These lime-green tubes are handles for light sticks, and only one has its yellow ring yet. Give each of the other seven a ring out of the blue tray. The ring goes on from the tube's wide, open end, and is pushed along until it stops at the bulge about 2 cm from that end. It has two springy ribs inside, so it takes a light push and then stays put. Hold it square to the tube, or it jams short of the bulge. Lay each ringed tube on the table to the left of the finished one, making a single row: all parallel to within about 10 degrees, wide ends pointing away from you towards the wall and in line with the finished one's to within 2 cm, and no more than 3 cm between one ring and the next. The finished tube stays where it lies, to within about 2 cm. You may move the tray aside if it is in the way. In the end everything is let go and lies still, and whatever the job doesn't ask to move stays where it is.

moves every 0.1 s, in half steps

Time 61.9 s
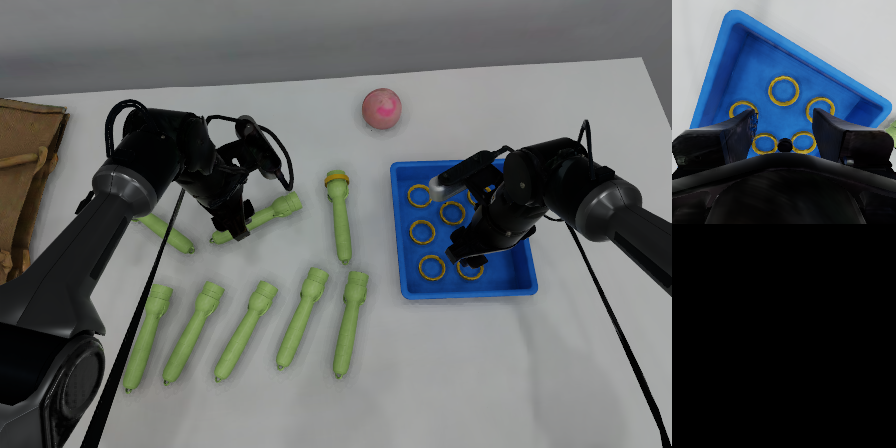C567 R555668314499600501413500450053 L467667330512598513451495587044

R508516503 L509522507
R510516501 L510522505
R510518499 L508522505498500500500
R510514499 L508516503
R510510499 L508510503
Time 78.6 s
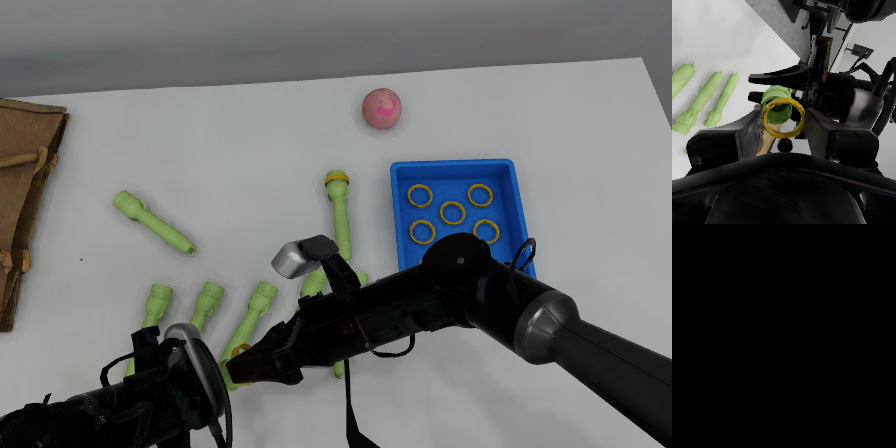C567 R480630270413543476469414459040 L469647268543584532461485591017

R498518496
R498518496
R494520495
R490522495
R487524493
R485524493
R482524494
R477524492
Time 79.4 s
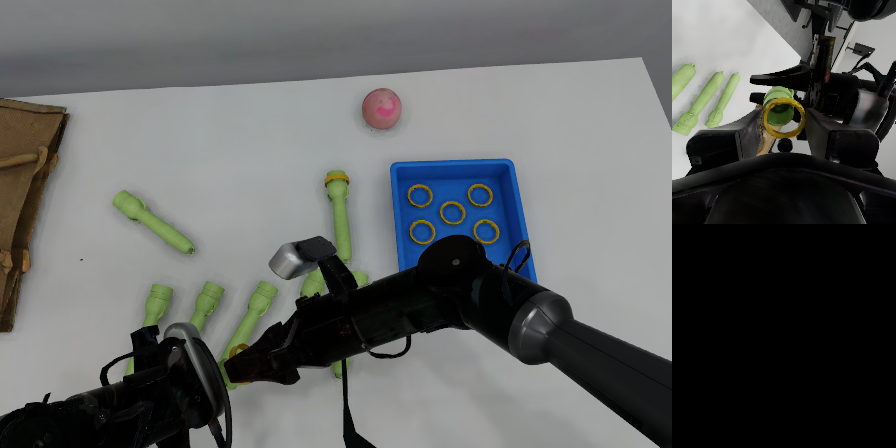C567 R479631270413543476469414459040 L469648268543584533461485591017

R477526490
R473526488 L504498496
R471528485 L506498497
R471526485 L508496497
R475524486 L510494497
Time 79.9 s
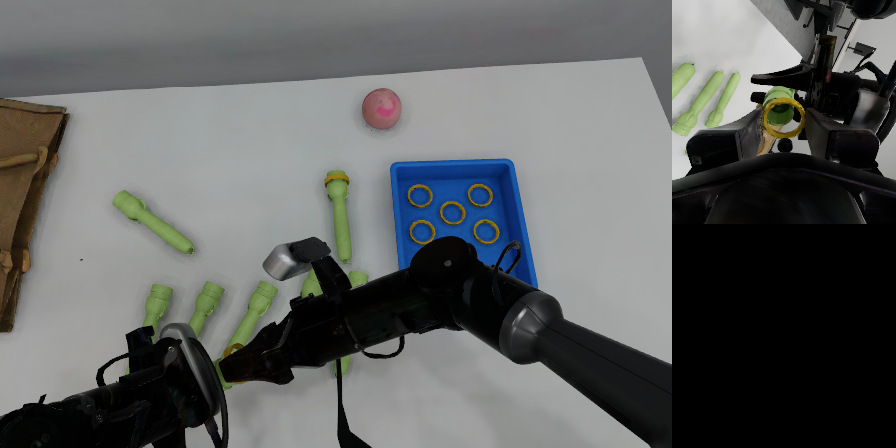C567 R478633270413543477469414459040 L467649269541585533460484590017

R477522484 L512492497
R477522484 L514490497
R479522484 L514490497
R479520484 L514492497
R479520484 L514490497
R479520484 L514490497
R479520484 L514490497
R479522484 L514490497
R479520484 L514490497
R479520484 L514490497
R479520484 L514490497
R479520484 L514490497
R499512490 L514490497
R517504493 L516490497
R518502496 L514490497
R524498496 L512492499
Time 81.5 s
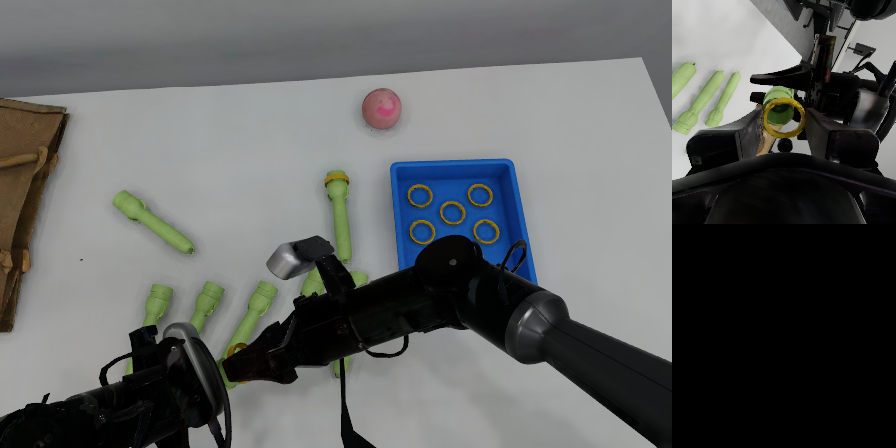C567 R479632270413543477469415458040 L469648269542584533460484590017

R528498499 L504496498
R530498499 L500498496
R530500499 L496500496
R524504496 L496502496
R517508493 L496502496
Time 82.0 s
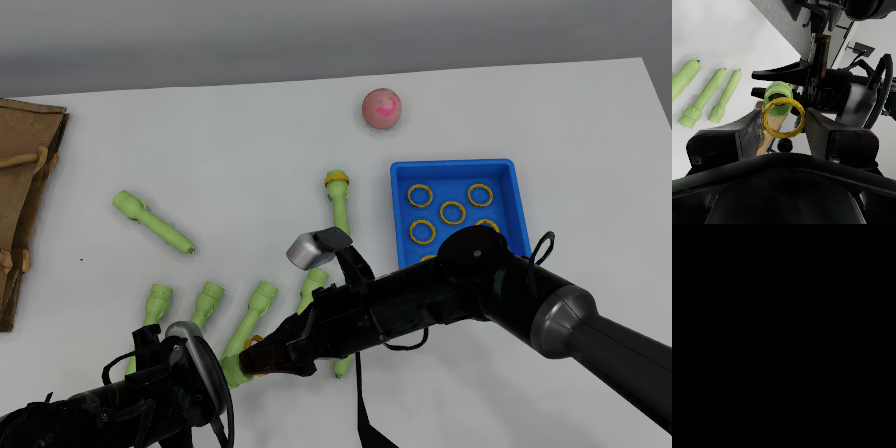C567 R483629272413543477469414458040 L470647269543584533460485591017

R511510493 L496502496
R503514490 L496500496
R497516490 L494500497
R493518489 L494502497
R489520487 L494502497
R489520489 L494502497
R491520493 L494502497
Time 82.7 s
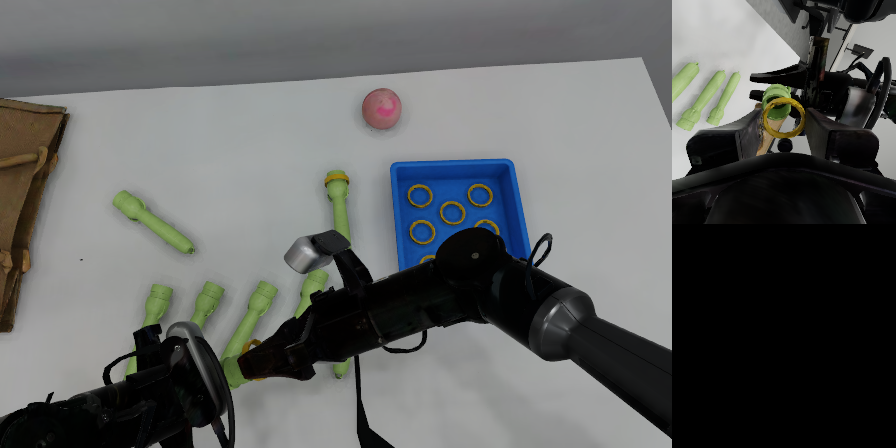C567 R483629270413543476469414459040 L470647269543584533461485591017

R494520495 L494502497
R496518498 L494502497
R496516498 L496502498
R498516498 L496500498
R498516498
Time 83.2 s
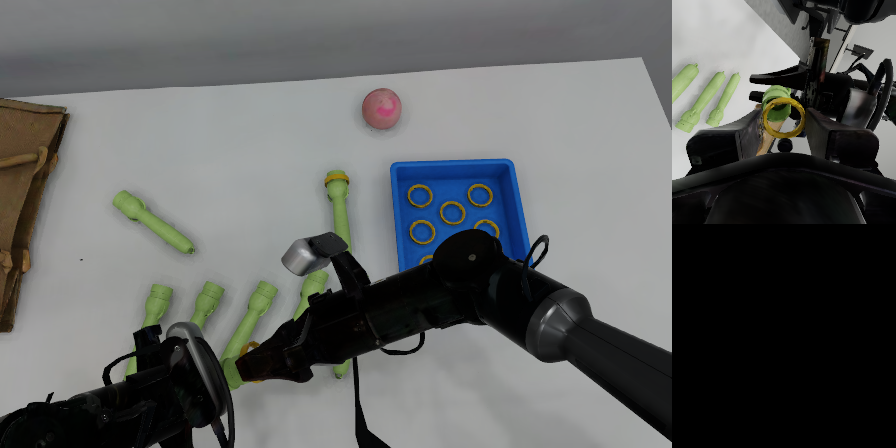C567 R482629270413543476469414459040 L470647269543584533461485591017

R496516498
R498516498
R498516498
R496516498
R496516498
R498516498
R498516498
R494518497
R490520499500498496490
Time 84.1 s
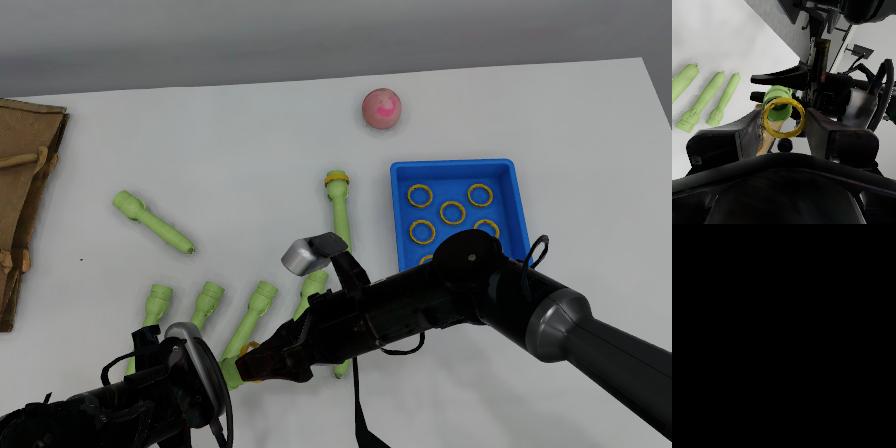C567 R482630270413543476469414459040 L470647269543584533461485591017

R492520499
R494518499
R496516498
R496514498
R496516498
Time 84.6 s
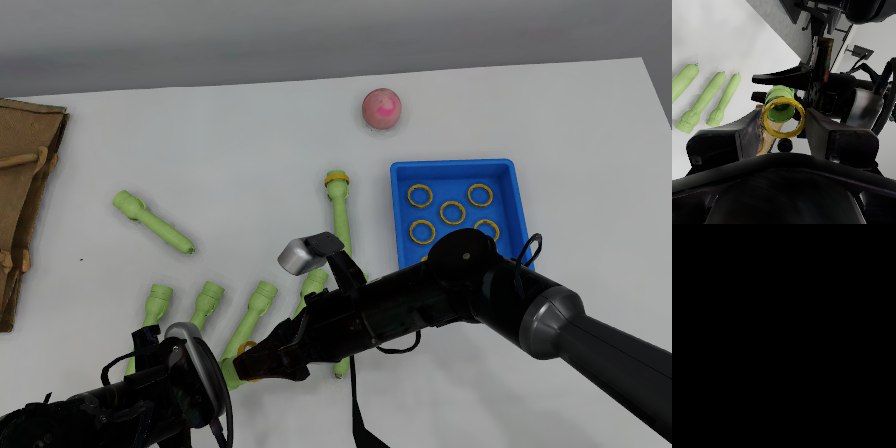C567 R481630271413543475469414459040 L470647269543584533461485591017

R498514498
R498512498
R498510498
R498510498
R498510498
R498510498
R500510498
R500510498
R500506498
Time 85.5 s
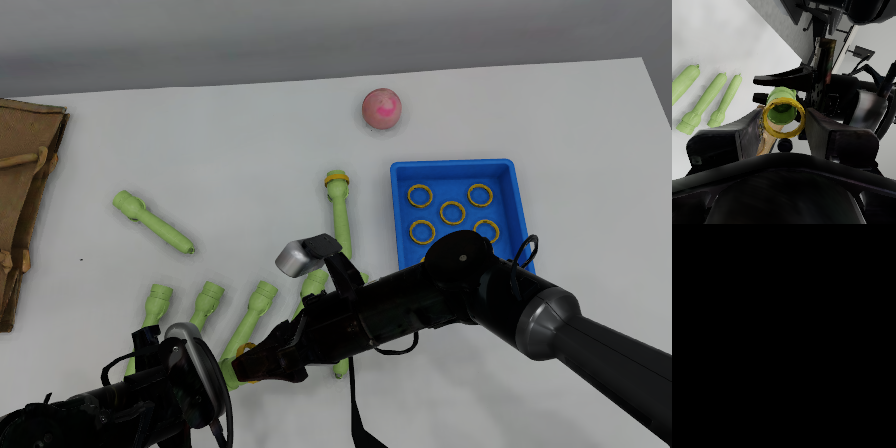C567 R481631270413544475469415458040 L470647268543584533461485591017

R500506498
R500506498
R500506498
R500506498
R500506498
R502504498
hold
hold
hold
R500502500
R500504498
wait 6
R496504500
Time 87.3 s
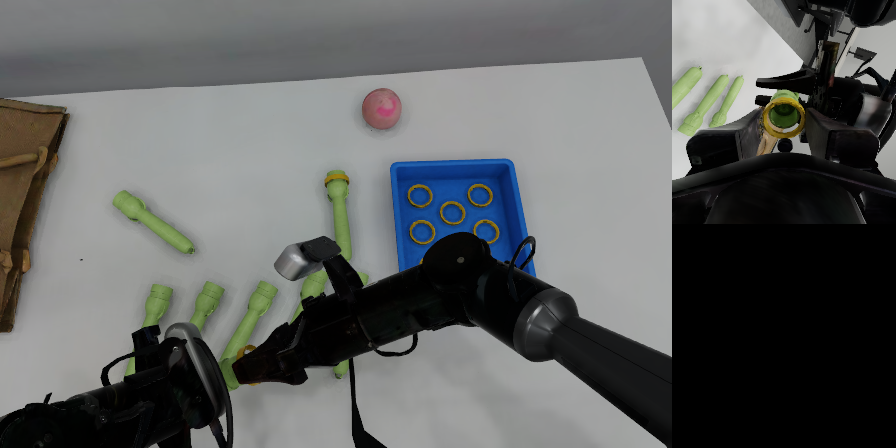C567 R481632270414544475468415458040 L470647268543584533461485591017

R492504497
R492502499
R496498502
R498496502
R498496502
R498496502
R498496502
R494498501
R490500499
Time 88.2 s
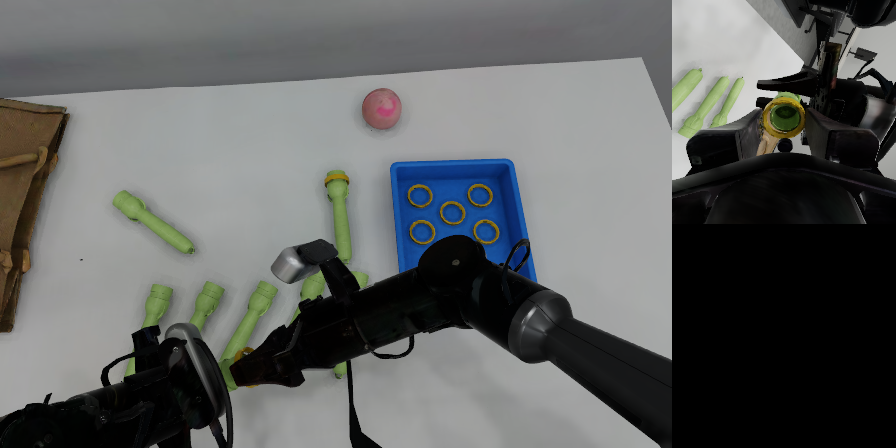C567 R480633269414545475468415459040 L469647268543584533461485591017

R486502499
R484504499
R482506498
R480508496
R482508496
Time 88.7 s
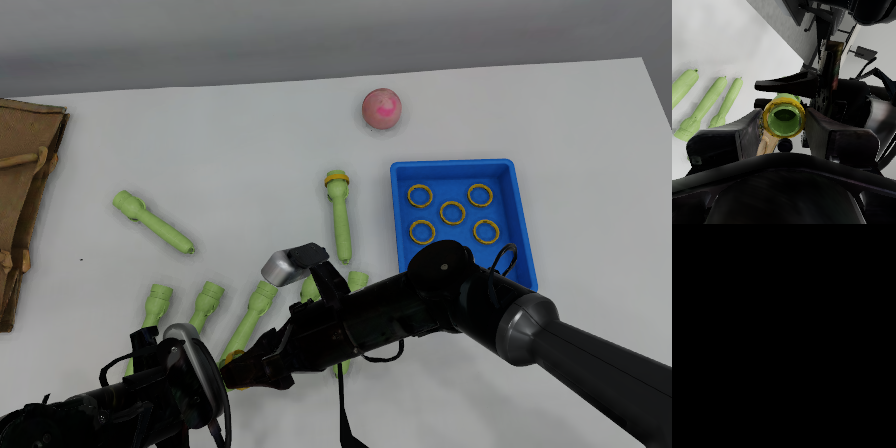C567 R478634269414544475468415459040 L469648268543584532461485591017

R482506498
R484506499
R486506499
R490502499
R494500501
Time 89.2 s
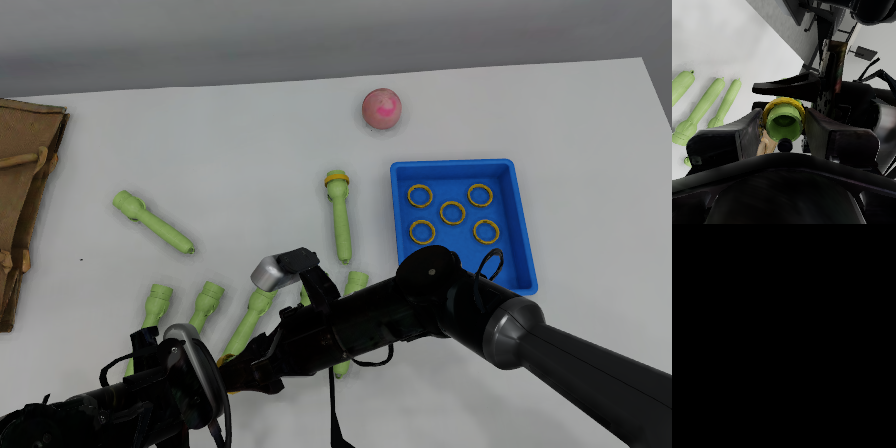C567 R475635268414544475468415459040 L469648268543584532461485591017

R496500502
R498500502
R498500504
R498502504
R498500504
R498500502
R496500502
R498502504
R498500504
R498500504
R498502502
R498500502500500500522
R500500500500500500522
R512494505500500500518
R521488510 L498504498
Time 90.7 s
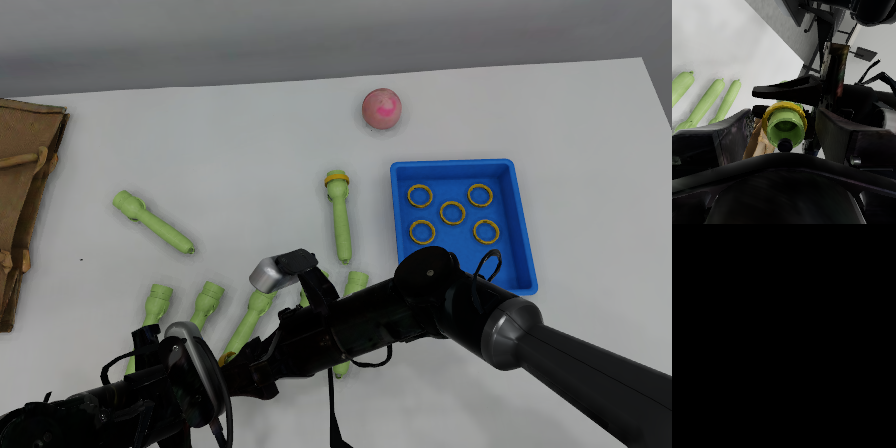C567 R475636268414544475468415459060 L470647269543584533461485591017

R537480513 L506500525490490497490
R551474515 L515494552482482494490
R541476510 L514496547482482496490
R539492510501496494492 L514506549478480498490
R541508510503494486492 L513512557474476500490
